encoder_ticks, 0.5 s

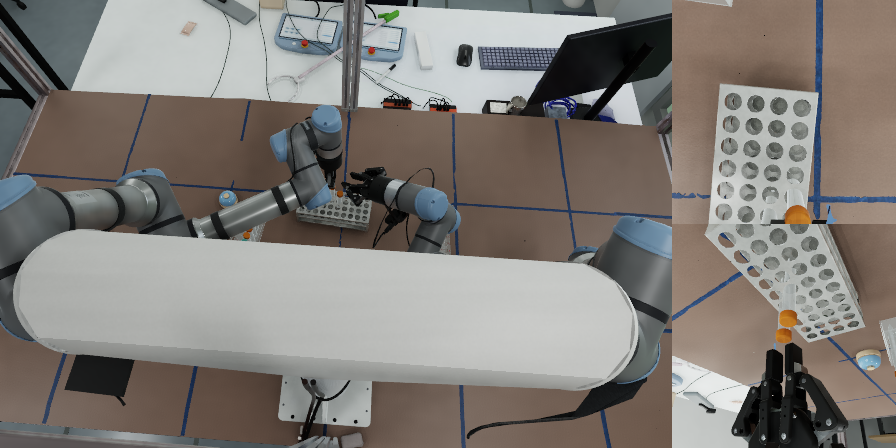R joints 33 -60 101 -34 92 203, 503 -25 272, 49 68 -54, -81 58 0, 36. L joints -42 -150 -74 -87 -120 -149, 564 33 156, -2 -4 -100, 100 -1 -2, 22. Camera -151 -27 1394, 42 3 -91, 7 -100 0
2418,1363,3197,1656,3093,4357,36,1573,345,1204,1063,681,347,22

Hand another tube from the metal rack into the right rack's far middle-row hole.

2418,1363,3197,1656,3093,4357,36,1577,343,1213,1061,687,348,29
